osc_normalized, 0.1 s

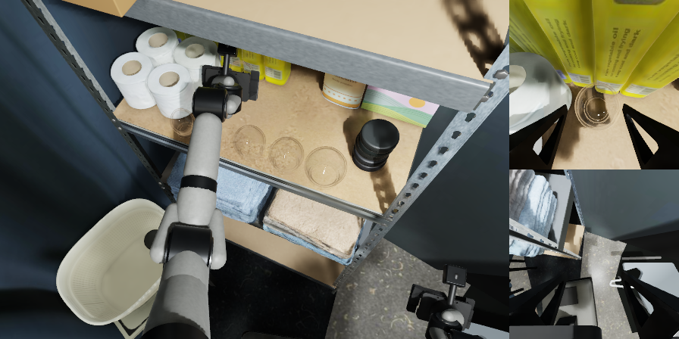R 359 -287 -219, 56 -7 -83, -13 -99 0, 89. L 770 249 58, 81 -5 -59, -7 -100 -1, 89. Base. Camera 169 68 743, 45 13 -88, 14 -99 -7

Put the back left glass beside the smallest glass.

[0.000, 0.000, 0.000, 0.000, 0.000, 0.000, -0.98, 0.013, 0.004, -0.014, 0.002, -0.002, 0.004, -1.00, 0.000, 0.000, 0.000]
